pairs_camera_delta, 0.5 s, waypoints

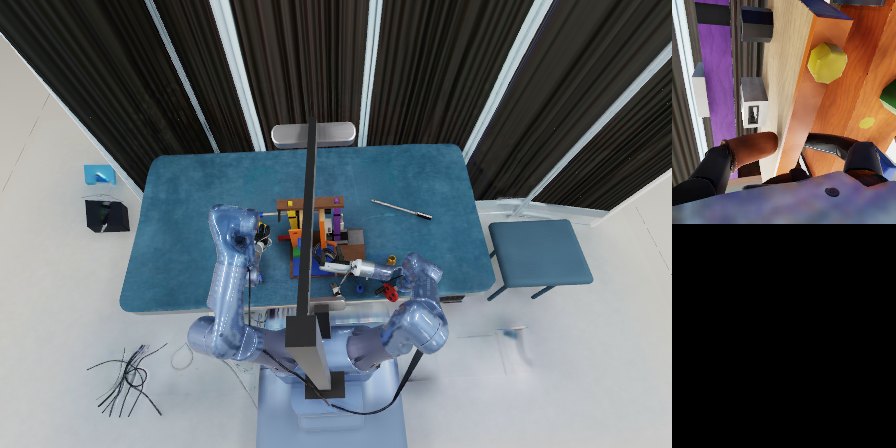R -41 61 1233, -31 -89 33, -95 32 -4, 17, tips 4 104 102, -8 122 134, -13 79 74, -29 85 66, -47 88 59. L -286 -37 1200, -21 -98 4, -16 8 98, 22, tips -3 103 110, 14 126 134, 23 76 91, 36 82 75, 55 87 71. Camera 1265, -1 -48 -88

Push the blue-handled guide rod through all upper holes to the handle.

R: position x=+0 y=+0 z=+0 rotation rx=+0.0 ry=+0.1 rz=+0.0 grip=-17 thumb thumb_x=+0 thumb_y=+0 thumb_z=+0 index index_x=+0 index_y=+0 index_z=+0 ring ring_x=+0 ring_y=+0 ring_z=+0 little little_x=+0 little_y=+0 little_z=+0 | L: position x=-1 y=+2 z=-1 rotation rx=+0.0 ry=-0.2 rz=-0.2 grip=-22 thumb thumb_x=+0 thumb_y=+1 thumb_z=-2 index index_x=+0 index_y=-4 index_z=-1 ring ring_x=+0 ring_y=+0 ring_z=+0
